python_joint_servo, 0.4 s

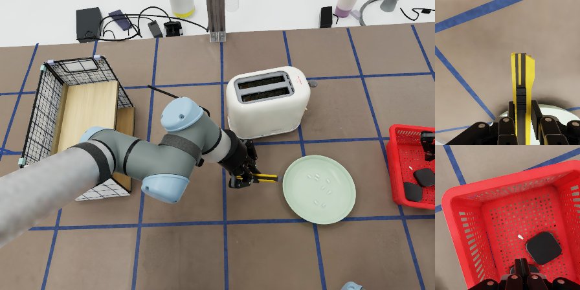R joints 53 -88 121 -126 -89 -16, 445 -530 107, 0 0 -100, -36 -93 0, 3. L joints -114 -110 -113 -45 58 -95, 415 -85 85, -16 -48 -87, 95 -32 0, 20. Camera 173 -23 799, 43 4 -90, -2 -100 -6
right.servo_j([0.932, -1.533, 2.114, -2.191, -1.560, -0.278])
right.gripper.move(0.003)
left.servo_j([-1.988, -1.914, -1.968, -0.783, 1.020, -1.656])
left.gripper.move(0.020)

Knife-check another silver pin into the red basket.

right.servo_j([0.934, -1.472, 2.159, -2.296, -1.560, -0.276])
right.gripper.move(0.000)
left.gripper.move(0.000)
